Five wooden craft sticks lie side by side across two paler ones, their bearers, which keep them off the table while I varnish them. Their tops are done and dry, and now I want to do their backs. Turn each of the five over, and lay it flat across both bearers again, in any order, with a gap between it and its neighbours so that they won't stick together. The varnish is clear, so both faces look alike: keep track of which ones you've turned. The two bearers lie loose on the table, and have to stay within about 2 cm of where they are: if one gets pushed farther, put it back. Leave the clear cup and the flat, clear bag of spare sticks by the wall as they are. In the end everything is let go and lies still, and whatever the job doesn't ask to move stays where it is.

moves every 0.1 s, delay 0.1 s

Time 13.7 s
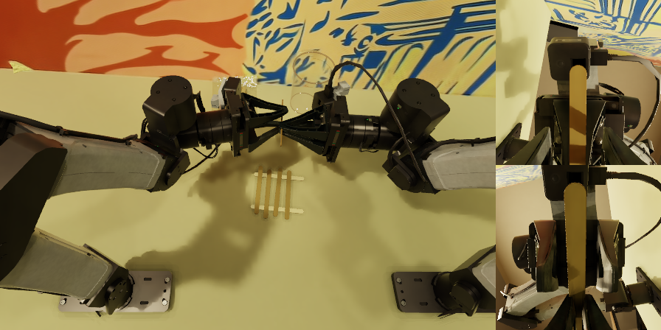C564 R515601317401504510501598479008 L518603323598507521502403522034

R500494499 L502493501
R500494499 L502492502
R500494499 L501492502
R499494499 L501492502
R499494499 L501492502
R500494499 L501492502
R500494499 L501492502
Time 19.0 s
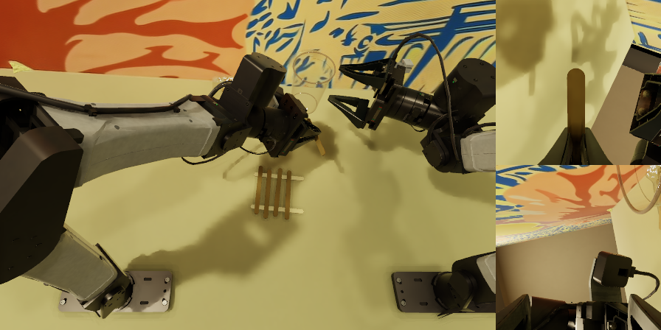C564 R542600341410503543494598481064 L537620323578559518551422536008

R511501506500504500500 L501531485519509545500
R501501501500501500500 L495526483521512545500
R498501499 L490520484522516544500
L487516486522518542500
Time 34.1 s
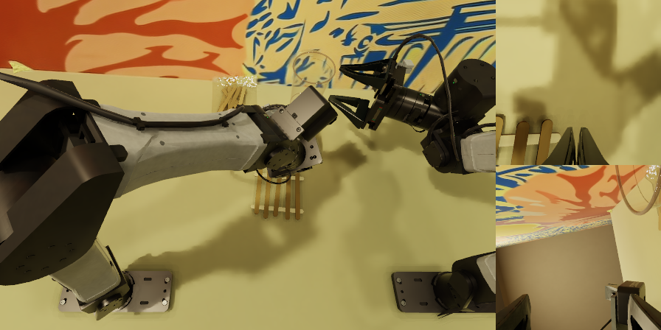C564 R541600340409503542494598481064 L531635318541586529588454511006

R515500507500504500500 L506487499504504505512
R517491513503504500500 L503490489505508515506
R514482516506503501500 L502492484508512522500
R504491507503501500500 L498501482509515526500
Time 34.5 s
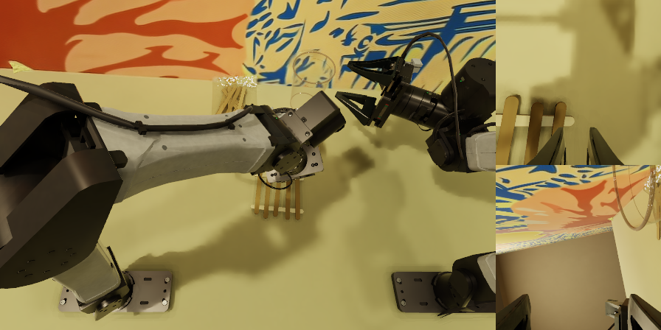C564 R546600343412502547493598481064 L529636312531592526594466507017

R497502498500499500500 L496507485510515526500
R495505495 L498506496509511519500
R497505496 L501504503507507512500
R497502498 L498504505505504507500
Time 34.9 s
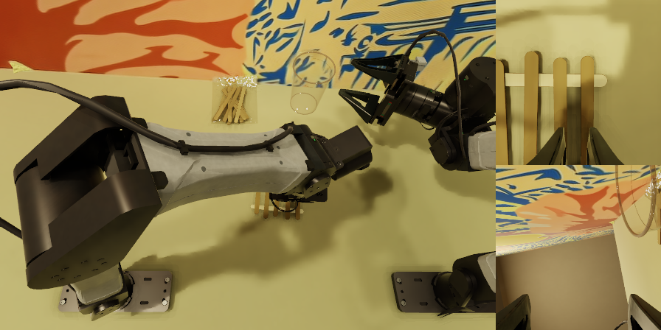C564 R547599344412502548493598482064 L526641304509596527599494492017

R497501499 L494507504503502505500
R497501499 L495505503502502503500
R497501499 L495504502501501503500
R497501499 L497503502
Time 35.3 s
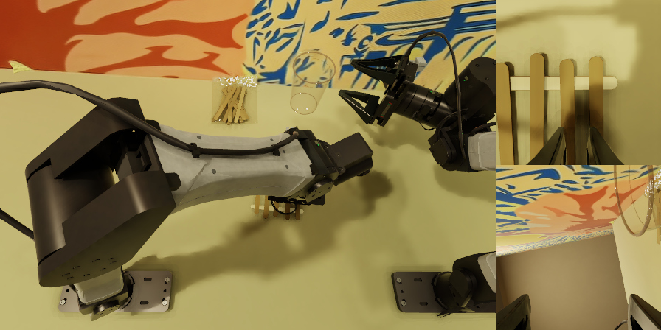C564 R547600344412502548493598482064 L525642304505596529599498490017

R497501499 L498502503
R497501499 L498502503
R498501499 L498502503
L498501502
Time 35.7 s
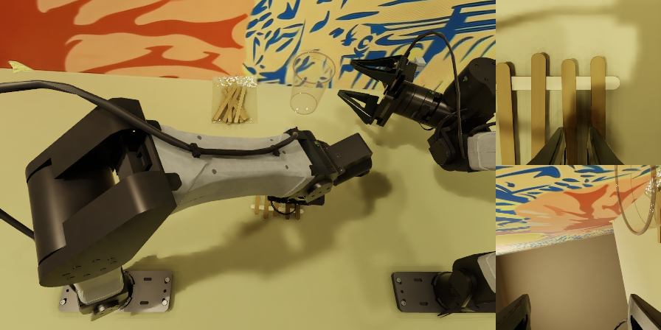C564 R546599343412502547493598482064 L525642304505596529599498490017

L498501502
L499501502
L499501502
L499501501
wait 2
L499500502
L499500502
hold
L497502501500500502500
L495504501500498503500
L495507501500498503500
L496509500500499503500
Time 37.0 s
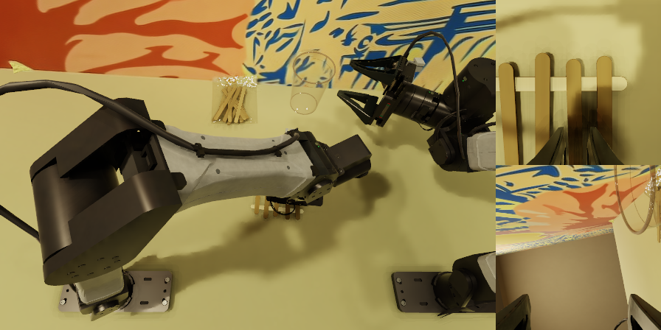C564 R546600343412502547493598482064 L523644304502596529599501489017

L497510500499499503500
L496510499499499503500
L497507500
L498506500
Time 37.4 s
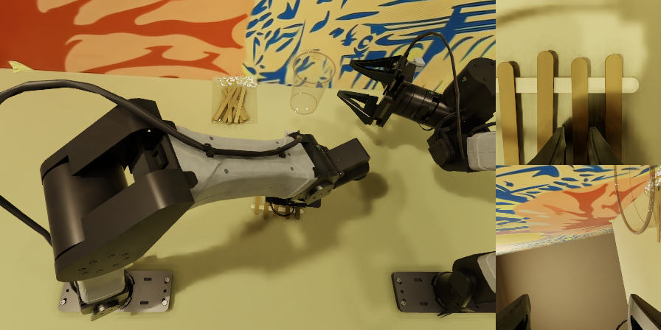C564 R546600343412502547493598482064 L523646304500596529599503489017

L498506500
L498506500
L498506499
L498506499
L498506500
L498506500
L498506500
L498506500
L498506499
L498506499499499501490
L498506500499499501490
L497506499
L497506499
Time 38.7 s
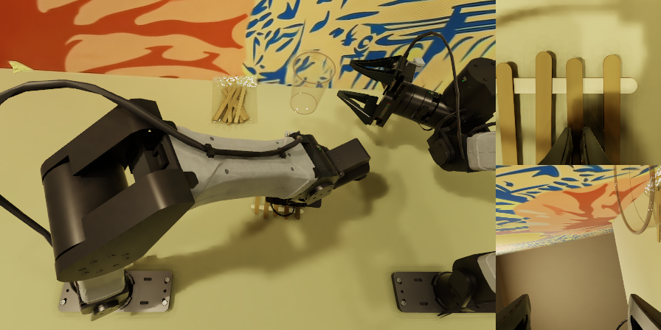C564 R546600343412502547493598482064 L523646304500596529599503489008

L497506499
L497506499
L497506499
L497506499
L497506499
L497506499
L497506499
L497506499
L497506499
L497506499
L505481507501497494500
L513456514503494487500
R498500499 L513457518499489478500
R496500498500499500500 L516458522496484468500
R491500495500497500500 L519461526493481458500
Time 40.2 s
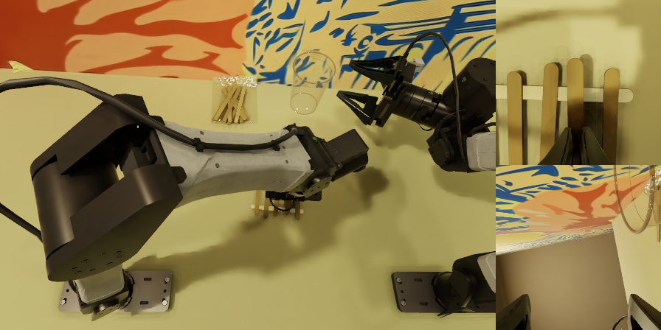C564 R546600343412502547493598482064 L524641308507595530600494496007

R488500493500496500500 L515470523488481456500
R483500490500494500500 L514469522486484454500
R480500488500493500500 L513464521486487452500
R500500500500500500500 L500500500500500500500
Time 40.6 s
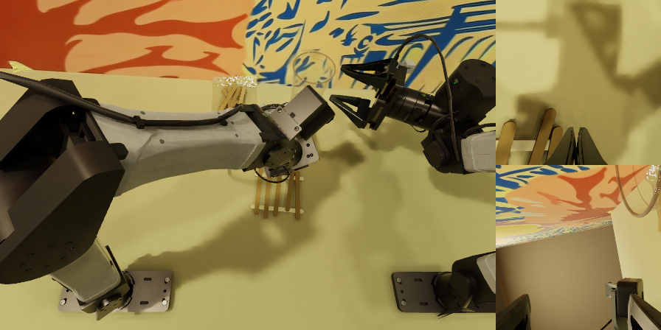C564 R541600340409502542494598481064 L529635321543585531585451518004

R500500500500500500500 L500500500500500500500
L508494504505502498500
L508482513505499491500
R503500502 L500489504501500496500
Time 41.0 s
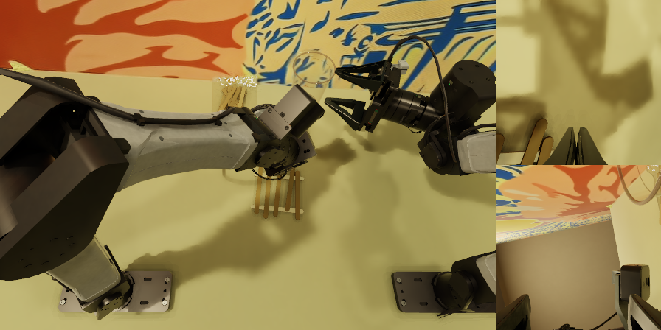C564 R539600339408502540494598481064 L530637321545584531583448521004

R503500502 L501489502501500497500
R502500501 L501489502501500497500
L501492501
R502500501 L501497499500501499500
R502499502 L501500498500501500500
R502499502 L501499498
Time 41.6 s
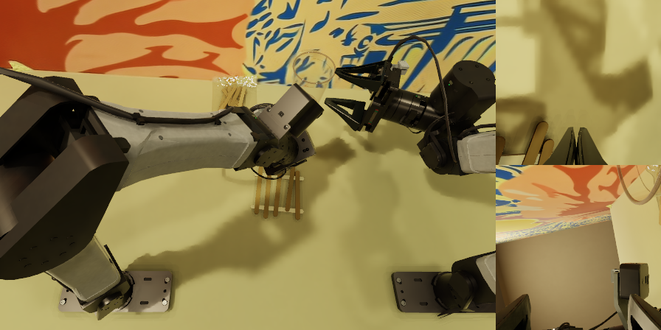C564 R539600339408502540494598481064 L530637322545584531583448521004

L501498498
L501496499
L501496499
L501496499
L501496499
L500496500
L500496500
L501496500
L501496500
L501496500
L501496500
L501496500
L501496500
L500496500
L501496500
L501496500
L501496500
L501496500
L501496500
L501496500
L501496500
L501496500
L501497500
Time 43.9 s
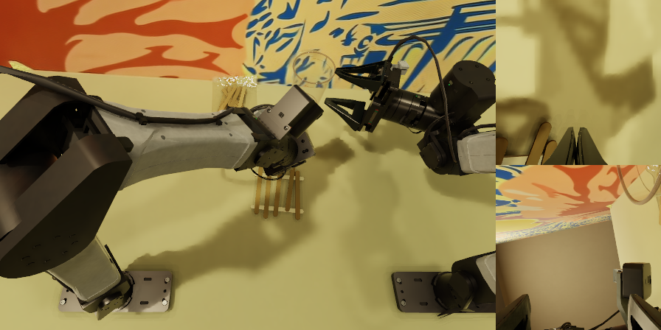C564 R539600339408502540494598481064 L529638321545584531583448521004

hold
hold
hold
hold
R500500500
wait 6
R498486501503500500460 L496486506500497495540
